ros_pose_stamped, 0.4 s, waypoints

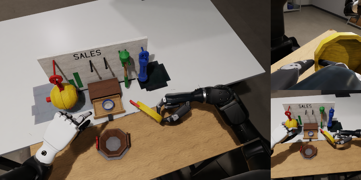R 402 -86 152, -57 77 -30, 75 63 21, 6, tips -30 93 168, -32 127 174, -32 98 117, -52 101 114, -69 103 109. L 437 142 230, 55 -76 -34, 15 -31 94, 32, tips -7 85 173, -7 138 185, 6 98 122, 25 101 123, 44 103 122. Camera 141 72 862, 48 -13 -87, -25 -97 0
right_pose: {position: {x: 0.4016, y: -0.0862, z: 0.1521}, orientation: {x: -0.281, y: -0.755, z: -0.323, w: 0.496}}
right_gripper: {position: 0.0058}
right_thumb: {thumb_x: -0.0304, thumb_y: 0.0929, thumb_z: 0.1678}
right_index: {index_x: -0.0316, index_y: 0.1267, index_z: 0.1740}
right_middle: {middle_x: -0.0325, middle_y: 0.0984, middle_z: 0.1169}
right_ring: {ring_x: -0.0515, ring_y: 0.1009, ring_z: 0.1138}
right_little: {little_x: -0.0695, little_y: 0.1029, little_z: 0.1086}
left_pose: {position: {x: 0.4366, y: 0.1416, z: 0.2299}, orientation: {x: 0.787, y: 0.227, z: 0.192, w: 0.541}}
left_gripper: {position: 0.0320}
left_thumb: {thumb_x: -0.0071, thumb_y: 0.0853, thumb_z: 0.1734}
left_index: {index_x: -0.0066, index_y: 0.1377, index_z: 0.1849}
left_middle: {middle_x: 0.0062, middle_y: 0.0981, middle_z: 0.1223}
left_ring: {ring_x: 0.0255, ring_y: 0.1006, ring_z: 0.1233}
left_little: {little_x: 0.0439, little_y: 0.1031, little_z: 0.1224}

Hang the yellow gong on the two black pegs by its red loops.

right_pose: {position: {x: 0.3817, y: -0.0600, z: 0.1699}, orientation: {x: -0.218, y: -0.708, z: -0.370, w: 0.561}}
right_gripper: {position: 0.0000}
right_thumb: {thumb_x: -0.0305, thumb_y: 0.0928, thumb_z: 0.1678}
left_pose: {position: {x: 0.4194, y: 0.1214, z: 0.2095}, orientation: {x: 0.766, y: 0.152, z: 0.224, w: 0.582}}
left_gripper: {position: 0.0422}
left_thumb: {thumb_x: -0.0071, thumb_y: 0.0849, thumb_z: 0.1735}
